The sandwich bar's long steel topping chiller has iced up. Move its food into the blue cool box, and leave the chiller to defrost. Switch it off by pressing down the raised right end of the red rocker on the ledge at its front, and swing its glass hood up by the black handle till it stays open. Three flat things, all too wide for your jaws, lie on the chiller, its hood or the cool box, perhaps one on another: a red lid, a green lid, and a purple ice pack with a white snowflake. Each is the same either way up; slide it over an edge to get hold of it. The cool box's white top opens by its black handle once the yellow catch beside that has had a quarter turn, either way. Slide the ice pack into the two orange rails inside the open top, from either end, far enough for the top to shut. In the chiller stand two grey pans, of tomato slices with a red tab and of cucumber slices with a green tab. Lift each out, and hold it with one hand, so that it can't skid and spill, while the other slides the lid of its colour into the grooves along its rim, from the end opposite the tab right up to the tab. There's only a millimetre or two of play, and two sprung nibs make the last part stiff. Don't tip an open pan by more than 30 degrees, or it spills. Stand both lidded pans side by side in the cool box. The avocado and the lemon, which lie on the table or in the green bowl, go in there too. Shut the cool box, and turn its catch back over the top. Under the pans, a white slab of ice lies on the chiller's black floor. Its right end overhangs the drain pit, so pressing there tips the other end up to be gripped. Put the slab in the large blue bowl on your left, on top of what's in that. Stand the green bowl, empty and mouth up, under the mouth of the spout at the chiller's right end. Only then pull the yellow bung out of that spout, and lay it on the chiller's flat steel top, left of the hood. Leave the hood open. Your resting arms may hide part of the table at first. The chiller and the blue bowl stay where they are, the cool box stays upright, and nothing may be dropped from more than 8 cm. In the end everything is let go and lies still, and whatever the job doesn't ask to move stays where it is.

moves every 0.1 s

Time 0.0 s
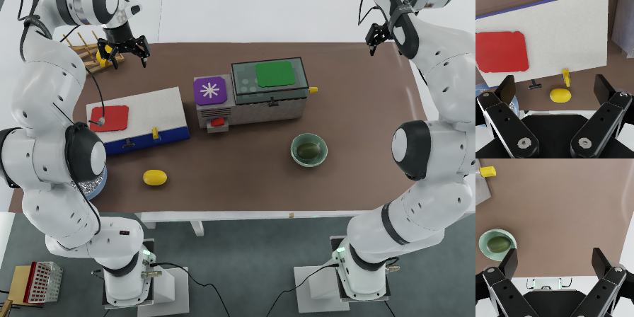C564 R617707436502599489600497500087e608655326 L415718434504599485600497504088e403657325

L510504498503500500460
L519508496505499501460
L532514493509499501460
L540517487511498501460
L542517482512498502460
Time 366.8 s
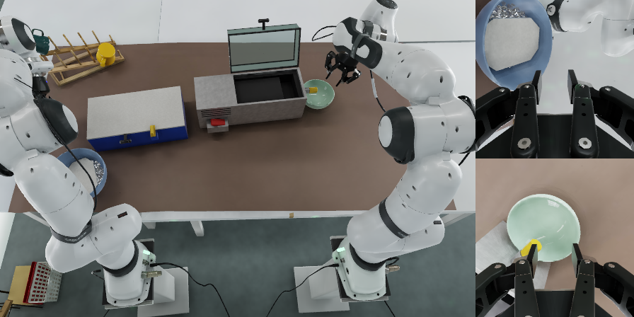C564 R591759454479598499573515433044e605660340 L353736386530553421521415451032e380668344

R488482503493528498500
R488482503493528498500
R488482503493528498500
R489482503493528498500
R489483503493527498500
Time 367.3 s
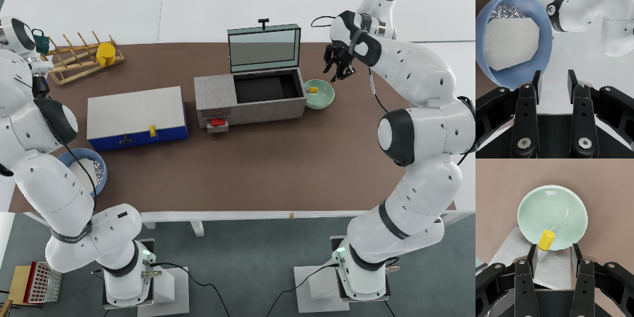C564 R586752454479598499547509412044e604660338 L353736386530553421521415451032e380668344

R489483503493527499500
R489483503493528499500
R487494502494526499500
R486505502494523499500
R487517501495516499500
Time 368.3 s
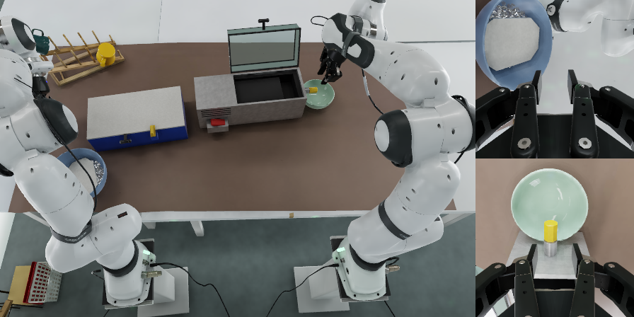C564 R580755453479598497514500401044e603660339 L353736386530553421521415451032e380668344

R496517506500504499500
R496517506500503499500
R496517505500503498500
R496517506500503498500
R496517506500503498500
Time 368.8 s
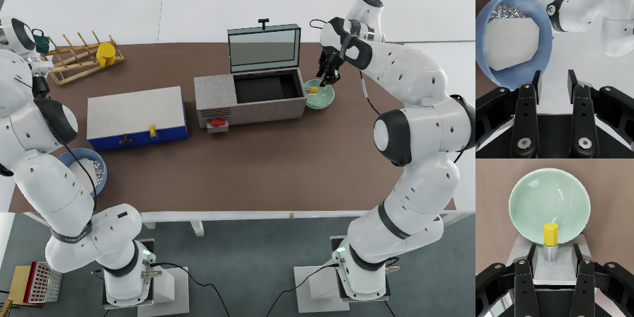C564 R579758453479598497514500401044e602660339 L353736386530553421521415451032e380668344

R496514506500503499500
R497511506500503499500
R497509506500503499500
R498508506500503499500
R498508506500503498500
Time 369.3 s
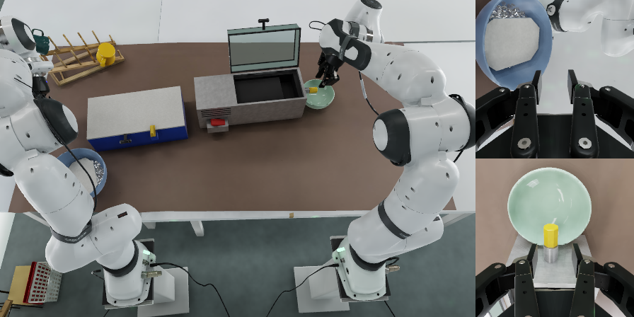C564 R579759453478598497513500401044e602660340 L353736386530553421521415451032e380668344

R498508506500503498500
R498507505
R499506504
R501503503
R502500502
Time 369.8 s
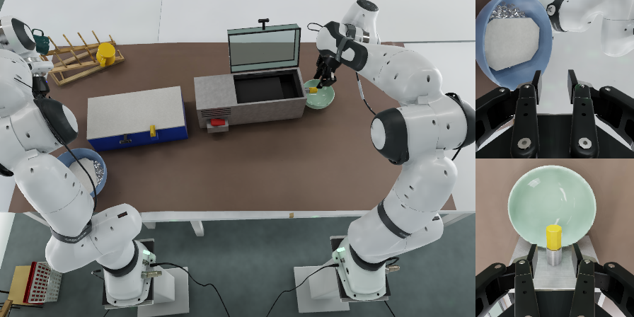C564 R577762454479598498510500401044e602661341 L353736386530553421521415451032e380668344

R503498502
R502497501
R502497501
R501498501
R502499500
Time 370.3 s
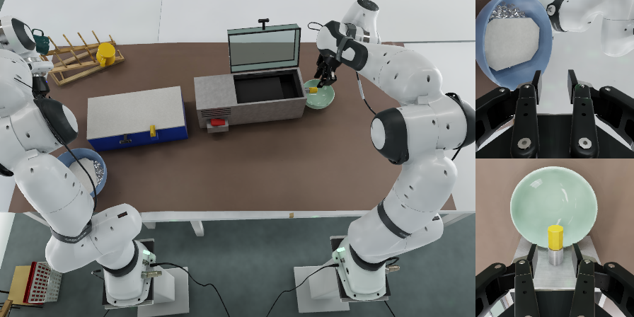C564 R578761455479598498510501401044e602661341 L353736386530553421521415451032e380668344

hold
hold
hold
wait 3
R498509499
R496519499
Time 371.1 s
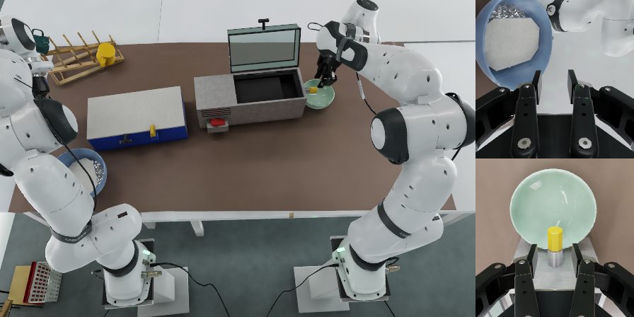C564 R578762454480598498511500401044e601661342 L353736386530553421521415451032e380668344

R494528499
R492534499
R492535499
R492533498
R493522498
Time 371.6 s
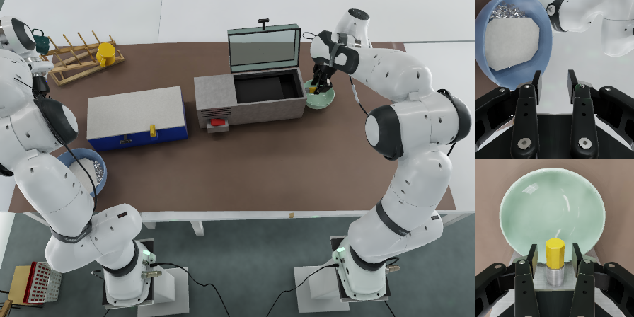C564 R577772454482598496511498401044e600664345 L353736386530553421521415451032e380668344

R495512498
R496504498501500503500
R496501498502500503500
R496501498502500503500
R496501498502500503500
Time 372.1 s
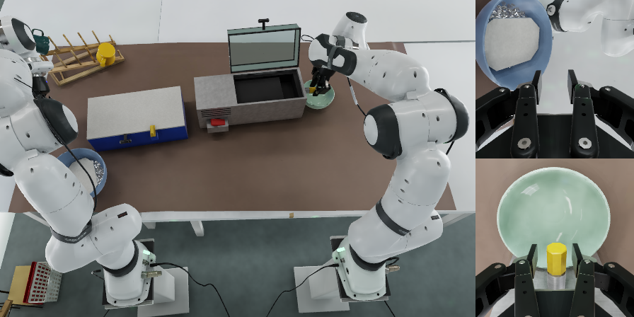C564 R576775455482598497511499401044e600664346 L353736386530553421521415451032e380668344

R497500497501500503460
R498499497500500503460
R500497497500499502460
R501496498500499501475
R501496498500499501477
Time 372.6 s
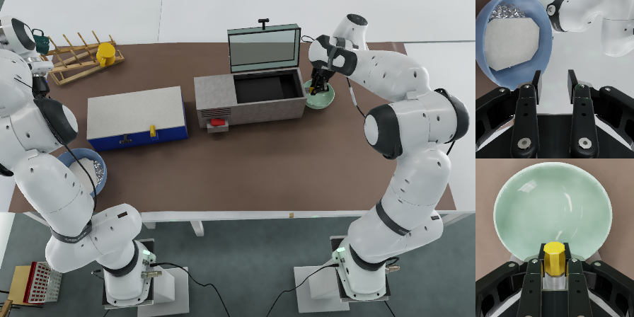C564 R575775454480598497511499401023e600664346 L353736386530553421521415451032e380668344

R501496498500499500477
R501496498500499500477
R501496498
R501496498
R501496498
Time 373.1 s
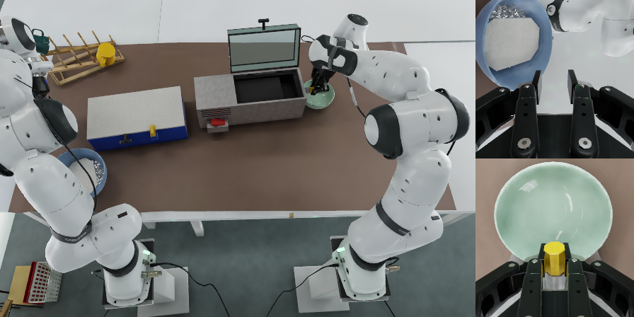C564 R575775454479598497512500401023e600664346 L353736386530553421521415451032e380668344

R501497498
R502497498500501499490
R502498499500501498490
R503498499500501497490
R504499499500501496490
R506499499500500496490
R509499500500500496490
R512499500500501496490
R514499500500501496490
R519499501500500497490
R522499501
R523499502
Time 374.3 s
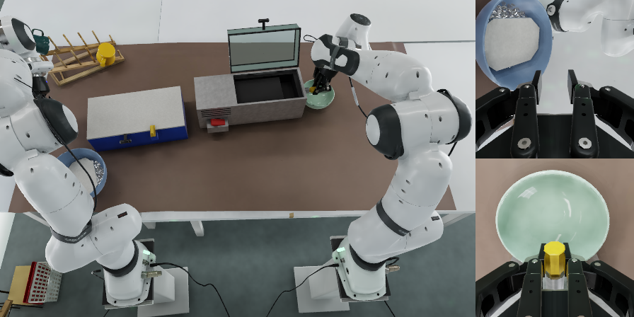C564 R578775454479598498511500401023e601664345 L353736386530553421521415451032e380668344

R519499501500500498490
R517500501
R515501501
R513505502499499499490
R512510503
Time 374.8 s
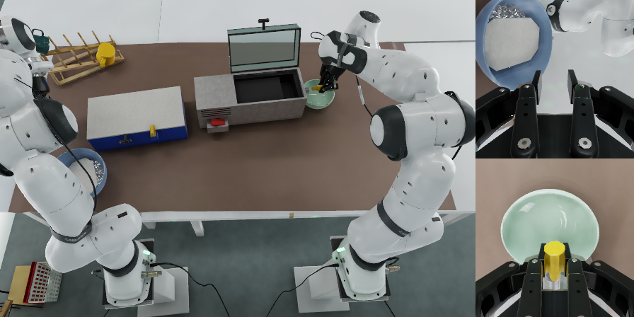C564 R583771454479598498511501401023e602662344 L353736386530553421521415451032e380668344

R509512504
R506513505
R503513505
R501513505
R501513505
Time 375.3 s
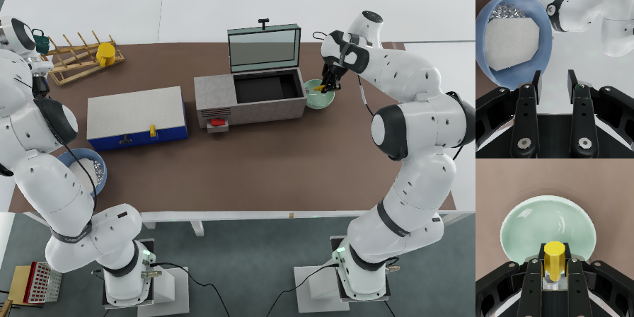C564 R585772454479598498511500401023e603662344 L353736386530553421521415451032e380668344

R501512506
R501511507
R501509507
R500505508
R499501508
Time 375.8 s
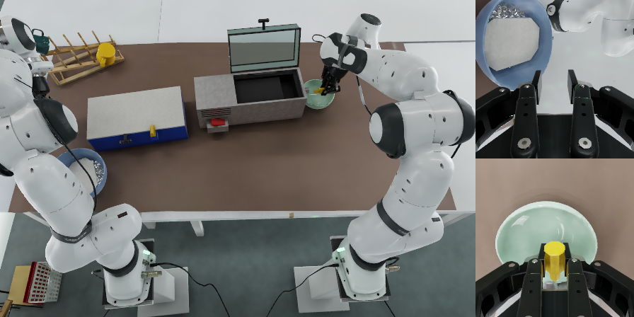C564 R585775454480598496511499401023e602663345 L353736386530553421521415451032e380668344

R499498507
R499497504
R500498502
hold
R501500499
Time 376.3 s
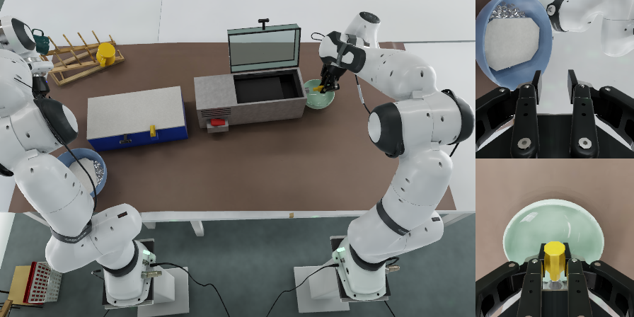C564 R585774456480598497512500401023e602664346 L353736386530553421521415451032e380668344

R501501498
R501501498
R501501498
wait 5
R501488499
R501477499
R502458499
R502441498
R501429497
R500425496
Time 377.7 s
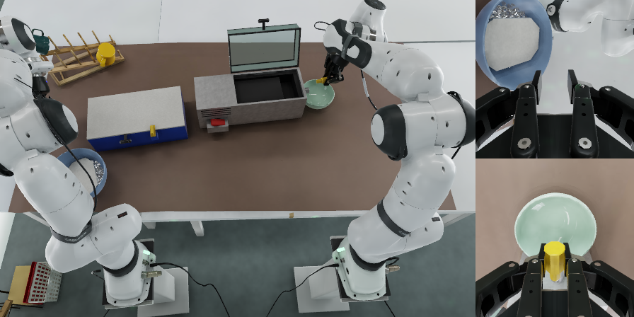C564 R586760456481598497512500401023e603662343 L353736386530553421521415451032e380668344

R484433493
R468443492
R455464491
R448480491
R448491491
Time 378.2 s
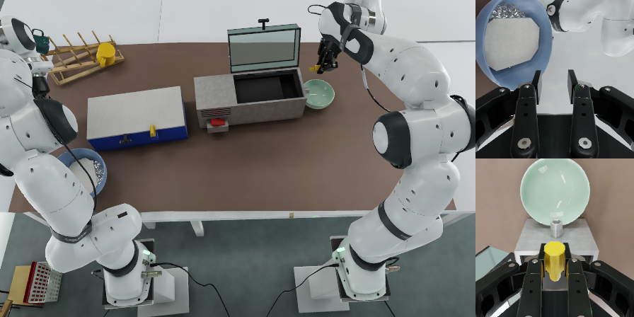C564 R575744455480598498511500401023e602660338 L353736386530553421521415451032e380668344

R463496492
R465496494
R463495496
R457495497
R464495499
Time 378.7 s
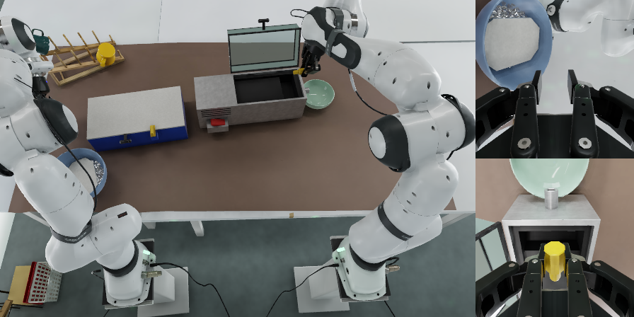C564 R560744451480598496511498401023e599660338 L353736386530553421521415451032e380668344

R462496500
R460497500
R454497501
R462498502
R460498502
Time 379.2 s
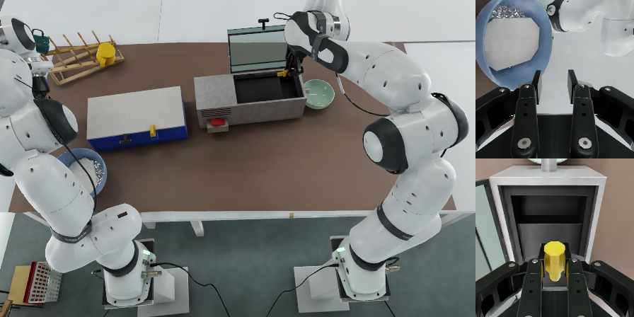C564 R544744449481598496512499401023e595660338 L353736386530553421521415451032e380668344

R459498502
R453498502
R462498503
R460498503
R458497503
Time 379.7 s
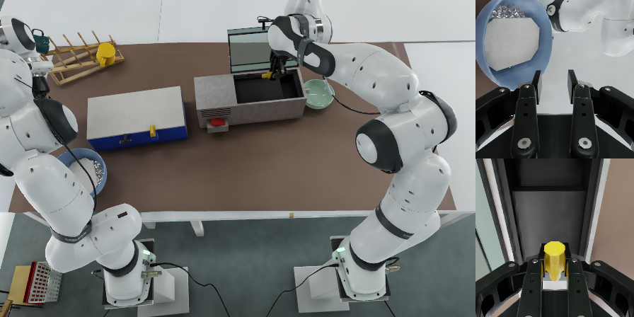C564 R531744447481598496512499401023e591662340 L353736386530553421521415451032e380668344

R453497502
R461497502
R460498502
R458497502
R452497502
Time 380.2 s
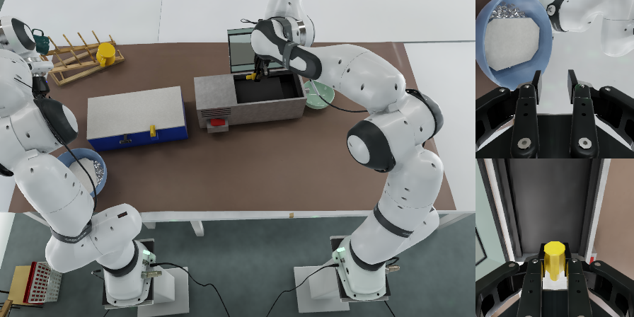C564 R516744446481598497511499401023e587665343 L353736386530553421521415451032e380668344

R461497502
R459497501
R458497501
R453497500
R462497500
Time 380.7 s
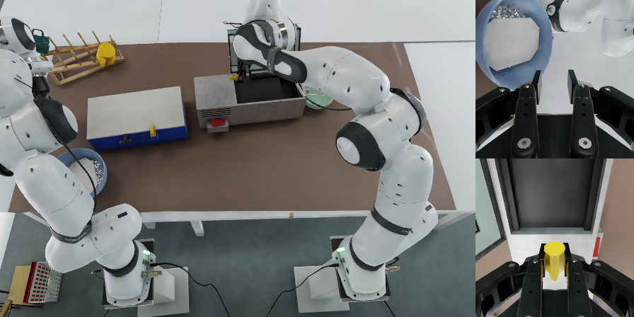C564 R501743444480598498511500401022e581669346 L353736386530553421521415451032e380668344

R460497500
R458497500
R458497499
R459505499499500501490
R463513500
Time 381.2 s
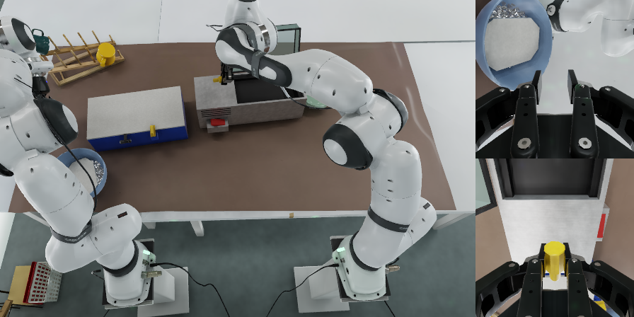C564 R487744443480598498511500401022e575674349 L353736386530553421521415451032e380668344

R475512501
R484516503
R490516504
R493515504
R494510503
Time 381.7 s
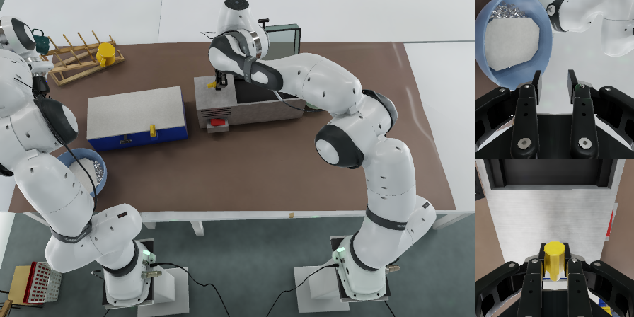C564 R483751443481598497511499401022e572678351 L353736386530553421521415451032e380668344

R495509501
R495508500
R496509499
R496507499
R497508499
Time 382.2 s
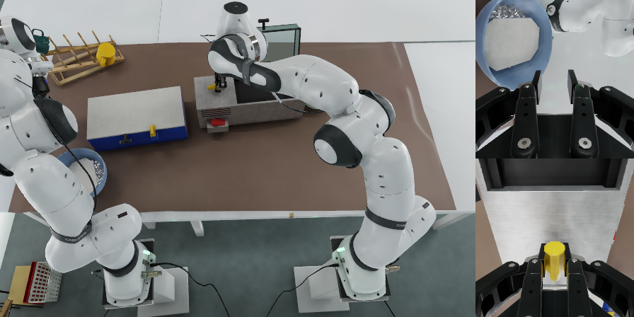C564 R482755444481598497511499401022e571679352 L353736386530553421521415451032e380668344

R497508498
R497508498
R497507498
R497504498
R498501498
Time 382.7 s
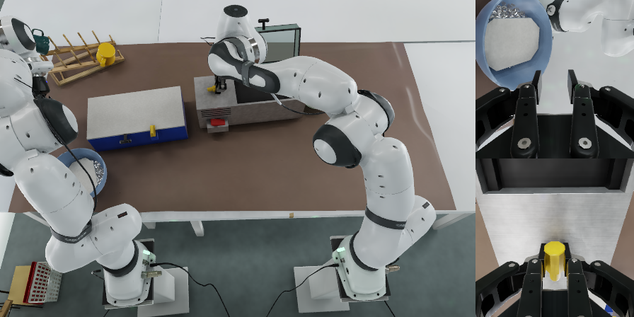C564 R482757444481598497511499401022e571679352 L353736386530553421521415451032e380668344

R498501498
R498501498
R498501498
R500501498
R501501498
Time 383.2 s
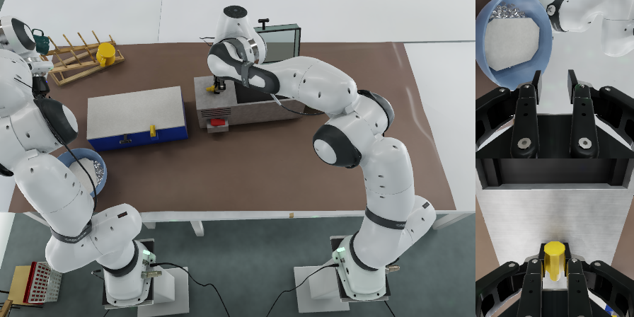C564 R481757444480598498511500401022e571679352 L353736386530553421521415451032e380668344

R502501498
R502501498
R502501498
R502501498
R502501498
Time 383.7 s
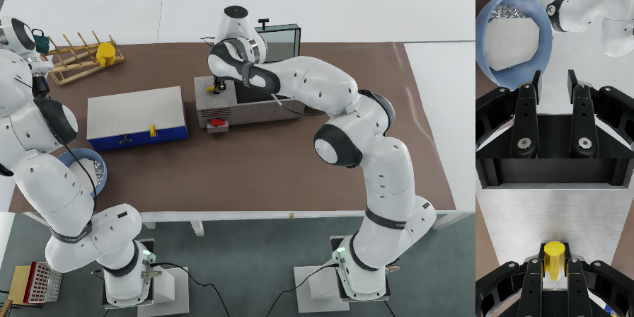C564 R481757444479598498511500401022e571679352 L353736386530553421521415451032e380668344

R502501498
R502501498
R502501498499500500515
R502501499499500500515
R501501499499500500515
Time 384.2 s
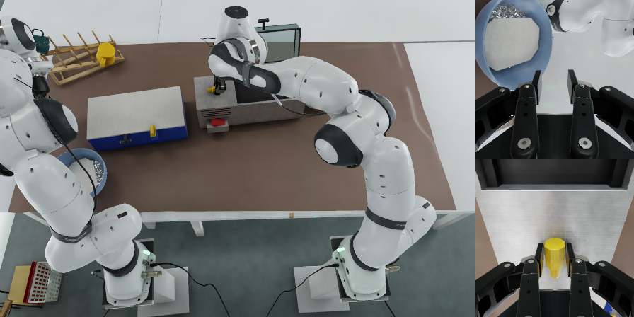C564 R481758443479598498511500401034e571679352 L353736386530553421521415451032e380668344

R501500499499500500508
hold
hold
hold
hold
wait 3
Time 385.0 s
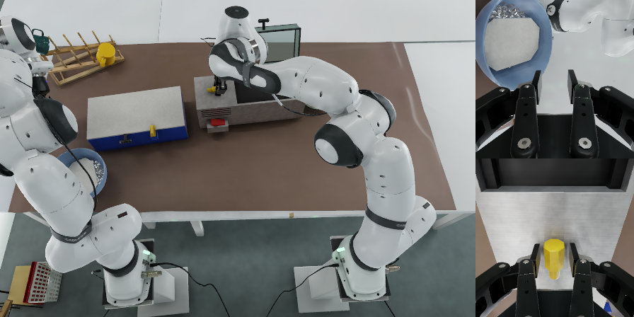C564 R482758443480598497511500401037e571679352 L353736386530553421521415451032e380668344

R502488500
R504477500
R511463500
R515450501
R523449498502501500500
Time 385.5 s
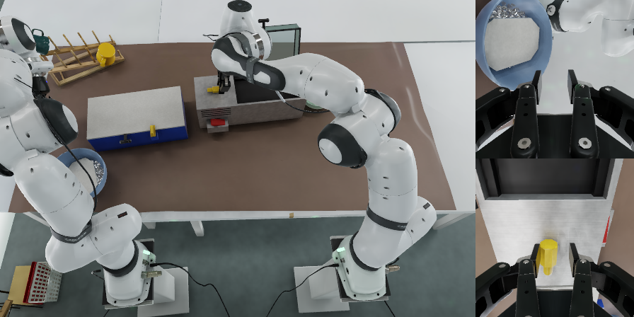C564 R485753442481598495512497401037e573676351 L353736386530553421521415451032e380668344

R529453494
R535460491503501499500
R527473492
R530476490
R533477489502500499500
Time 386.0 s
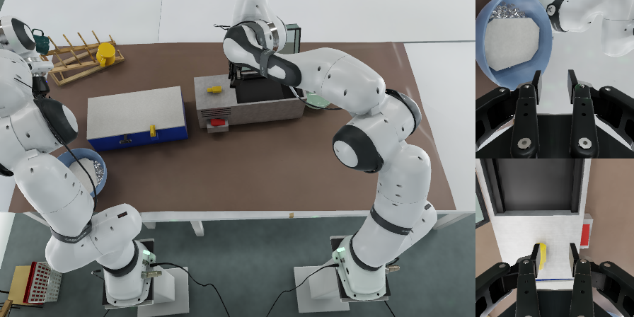C564 R496741438483598496511498401037e579669345 L353736386530553421521415451032e380668344

R538474488502500499500
R531476491
R533474490503501499500
R534474489503501499500
R538472488503501498500
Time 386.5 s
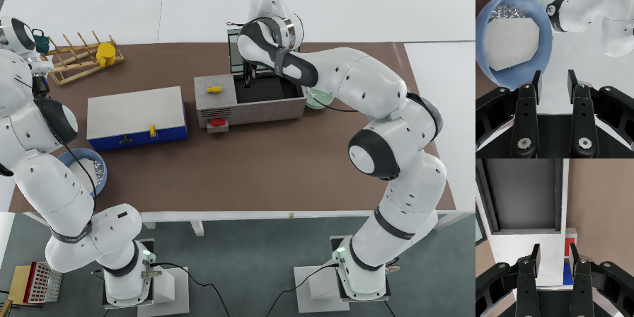C564 R508735434485599495512497401037e586662337 L353736386530553421521415451032e380668344

R532476492504500499500
R534475492504500498500
R536474491504500498500
R540472490504501497500
R534475494505501498500
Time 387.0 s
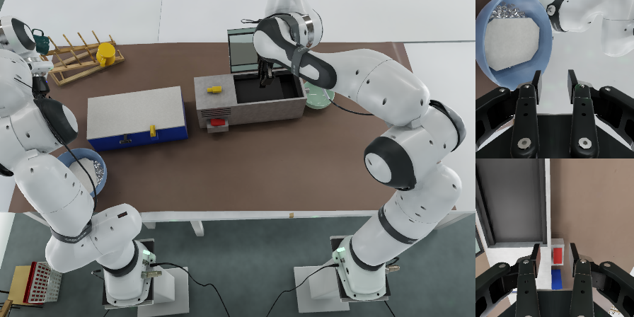C564 R522727428487599494511496401037e593657328 L353736386530553421521415451032e380668344

R536474494505500497500
R538474493505500497500
R542472492505500496500
R535476495505500497500
R537475495505500496500
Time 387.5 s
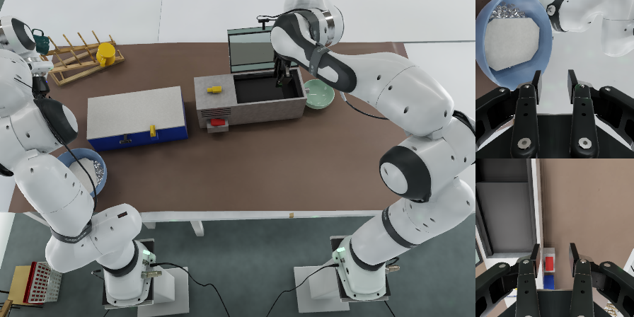C564 R533721423489599494512496401037e598654321 L353736386530553421521415451032e380668344

R539474494505501496500
R543472493505501496500
R535475496505501497500
R537474495506500497500
R539473494506500496500
